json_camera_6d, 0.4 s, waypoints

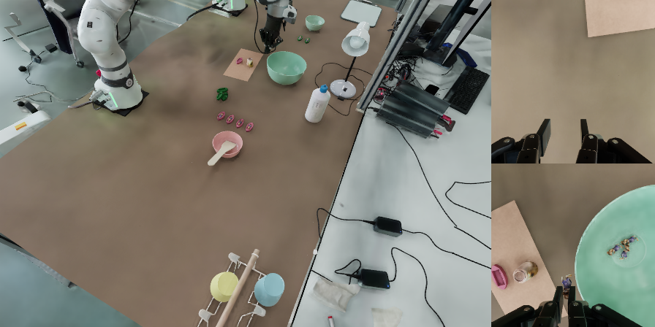R 110 -563 1316, -14 59 79, 75 58 -30, 11. L 198 -776 1464, -7 57 82, -90 -39 20, 37. Camera 883, 6 -57 -82
{"right": {"position": [0.110, -0.563, 1.316], "rotation": [0.641, -0.557, 0.528, 0.754, 0.584, -0.300], "gripper": 0.011}, "left": {"position": [0.198, -0.776, 1.464], "rotation": [-0.437, 0.724, -0.534, -0.897, -0.394, 0.199], "gripper": 0.037}}

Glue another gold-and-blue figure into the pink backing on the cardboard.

{"right": {"position": [0.041, -0.586, 1.348], "rotation": [0.436, -0.721, 0.538, 0.897, 0.397, -0.196], "gripper": 0.000}, "left": {"position": [0.198, -0.776, 1.464], "rotation": [-0.437, 0.725, -0.532, -0.897, -0.394, 0.200], "gripper": 0.037}}
